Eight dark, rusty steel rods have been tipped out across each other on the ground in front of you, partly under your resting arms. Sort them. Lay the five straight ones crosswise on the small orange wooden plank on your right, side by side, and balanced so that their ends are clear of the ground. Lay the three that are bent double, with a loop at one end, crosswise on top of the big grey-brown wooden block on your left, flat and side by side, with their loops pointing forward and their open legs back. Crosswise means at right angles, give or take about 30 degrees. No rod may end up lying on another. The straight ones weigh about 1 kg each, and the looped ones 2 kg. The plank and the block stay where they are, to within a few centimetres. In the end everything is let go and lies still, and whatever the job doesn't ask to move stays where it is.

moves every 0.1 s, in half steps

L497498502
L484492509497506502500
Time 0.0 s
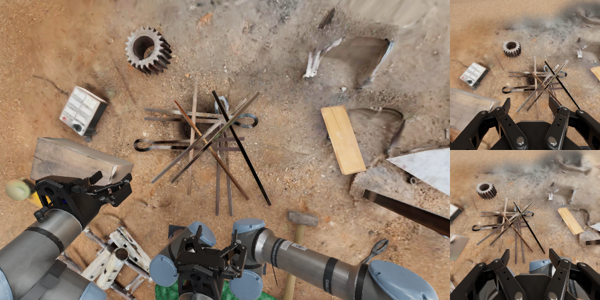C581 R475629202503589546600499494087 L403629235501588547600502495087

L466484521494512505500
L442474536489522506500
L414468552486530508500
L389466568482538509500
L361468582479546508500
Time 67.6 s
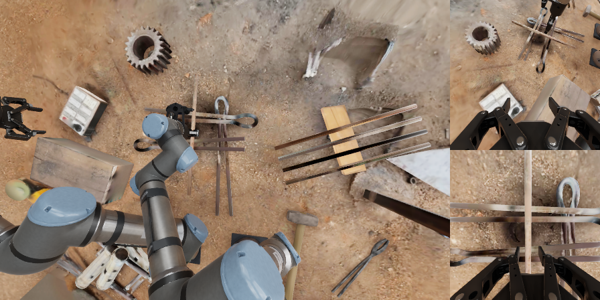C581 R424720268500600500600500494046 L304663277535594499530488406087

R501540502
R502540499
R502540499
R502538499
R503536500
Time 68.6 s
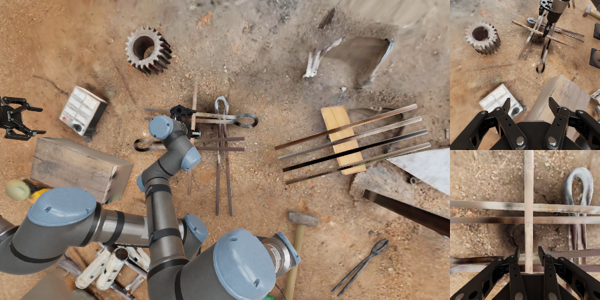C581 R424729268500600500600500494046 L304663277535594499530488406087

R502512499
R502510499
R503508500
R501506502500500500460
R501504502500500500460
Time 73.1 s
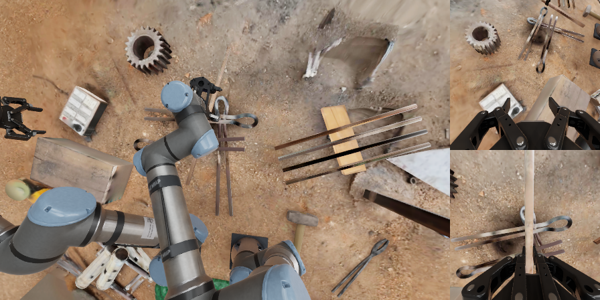C581 R453698285500600499595499468018 L304663277535594499530488406087

R746542595503558500490
R693534570503546500490
R765546574502560499490
R709536556500546500490
R781548552500560500490
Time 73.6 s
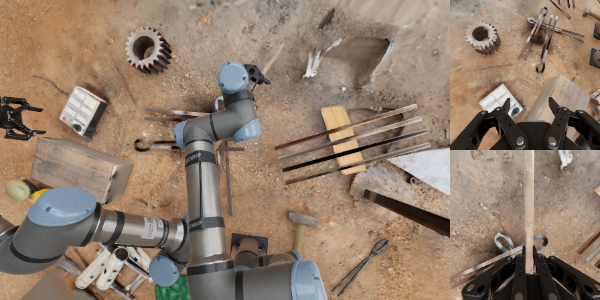C581 R487704296500600499583499444018 L304663277535594499530488406087

R721538534500548500490
R787550523501560502490
R724538512501546502490
R781550495503558500490
R716538491502544499490
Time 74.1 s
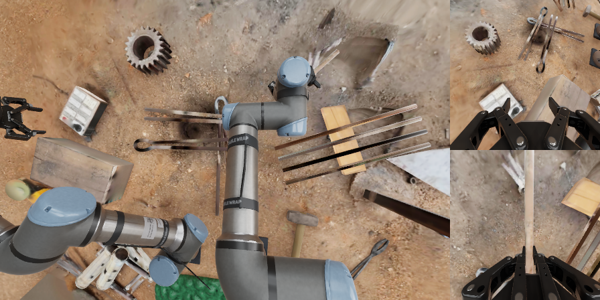C581 R525711299500600499564500423018 L304663277535594499530488406087

R764548472502554499490
R701536474500542500490
R735544456500548500490
R741546442500550500490
R693538450500540500490
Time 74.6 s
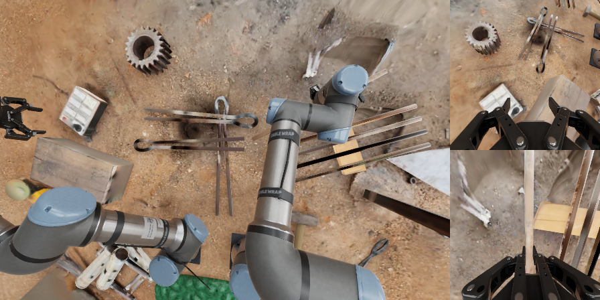C581 R555716294500600499546499411018 L304663277535594499530488406087

R680536447502538499490
R638528457502528499490
R597518470502520499490
R561512482502512499490
R534506492501506502490
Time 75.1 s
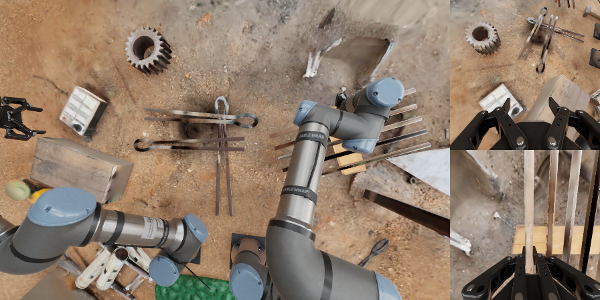C581 R578721287500600499531499405018 L304663277535594499530488406087

R518502497
R510500500
R506500501
R504500502
R502500503
R502500503
hold
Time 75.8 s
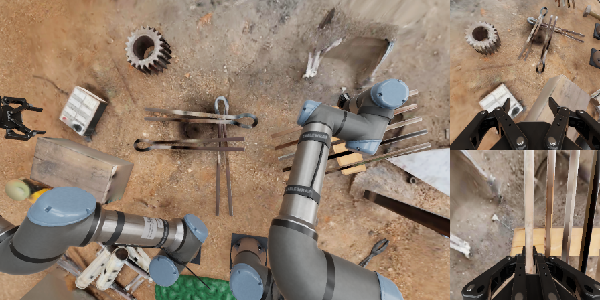C581 R580721286499600500530500405018 L304663277535594499530488406087

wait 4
R500510500
R500520500
R500528500
R499536498
R499536498
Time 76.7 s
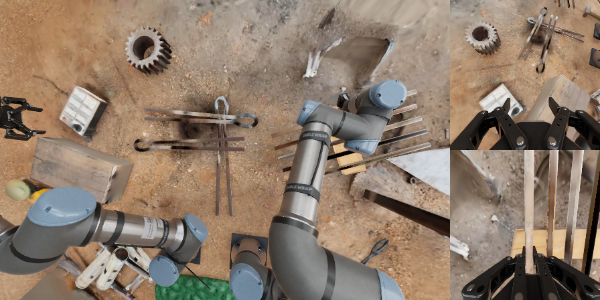C581 R580724287499600500530500405018 L304663277535594499530488406087

R499534498
R499528498
R499524498
R499518498
R499514498
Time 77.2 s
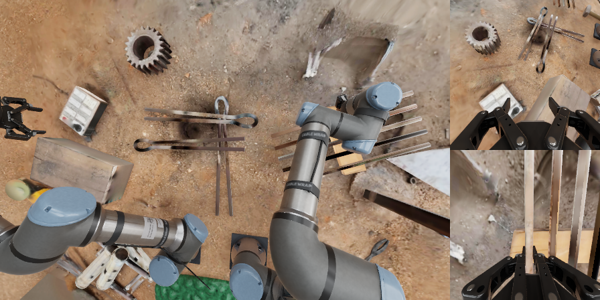C581 R580728287499600500530500405018 L304663277535594499530488406087

R499510498499500498518
R499506498499500498518
R499504498499500498518
R499502498500500500518
R498502497500500500511
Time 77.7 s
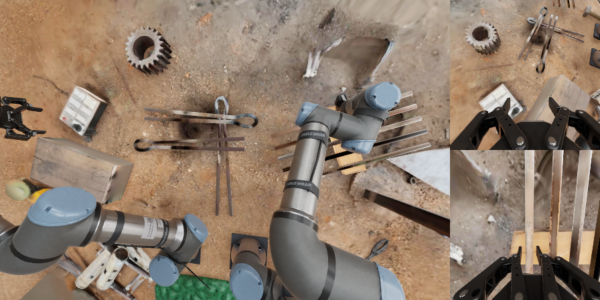C581 R580728287500600500530500405036 L304663277535594499530488406087

R498502497
R498494497
R498484497
R499462498500500500512
R498442497500500500512
R499408498500500500512
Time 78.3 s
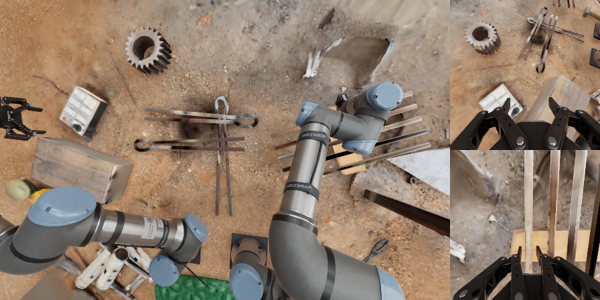C581 R580725287500600500530500405042 L304663277535594499530488406087

R499380498500500500512
R499358498
R499344498
R499378498
R499414498
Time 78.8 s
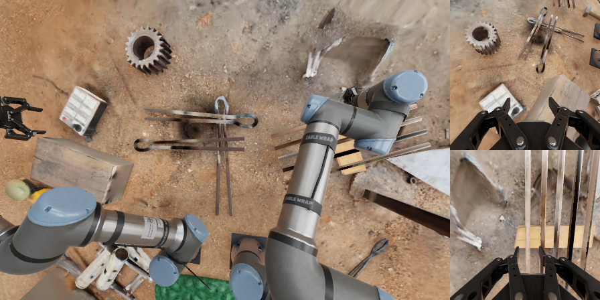C581 R580706287500600500530500405048 L304663277535594499530488406087

R499450498
R499474498
R499490498
R500500500
R500506500
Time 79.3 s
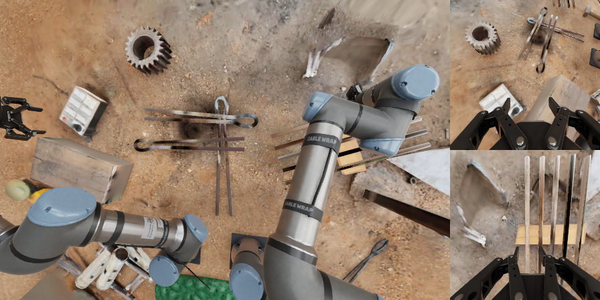C581 R580700287500600500530500405048 L304663277535594499530488406087

R498510501
R498512501
R498512501
R500514500
R500514500 L508504507
R500514500 L528518524500504503500
R500514500 L560538550499508506500
R500514500 L603562580500514510500
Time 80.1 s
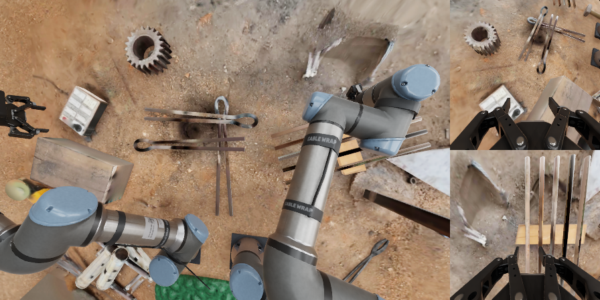C581 R580699287500600500530500405048 L307666279534594499529488405087

R500514500 L649588606499518516500
R500512500 L698612624499522518500
R500510500 L667592600499518516500
R500506500 L704608599500520517500
L741620592503522518500
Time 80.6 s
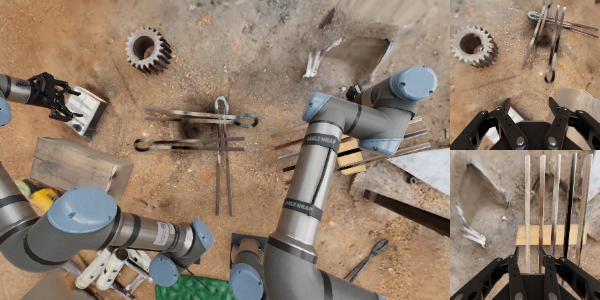C581 R580701287500600500530500405048 L332680295526596495521490403087

L699598568504518515500
L740614560505522516500
L680584537504516512500
L726600528505520514500
L764614509508522517500
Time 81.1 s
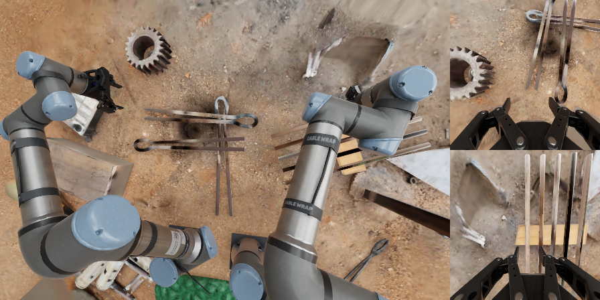C581 R580701287500600500530500405048 L364696304518598495511493401087

L720594503507518512500
L748604481508520514500
L759606458511522514500
L707582460508518511500
L716584441510518510500
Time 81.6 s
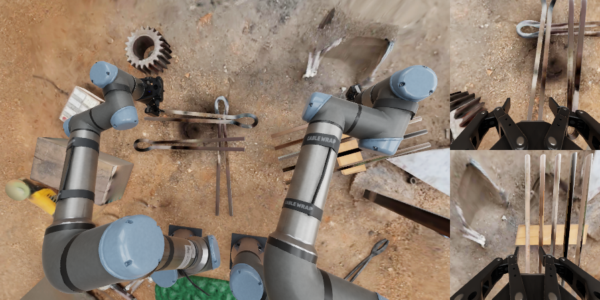C581 R580701287500600500530500405048 L401711302510599498501497400087

L706580428510518510500
L698576417510516510500
L675566416509516508500
L633550430508512507500
L588532451505508504500
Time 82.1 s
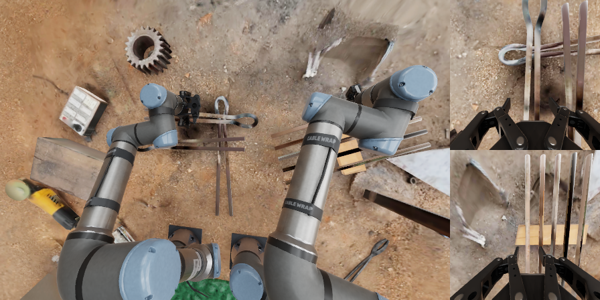C581 R580701287500600500530500405048 L428722291506600501493502400087

L550518470504504502500
L525508484
L512502493
L505500496
hold
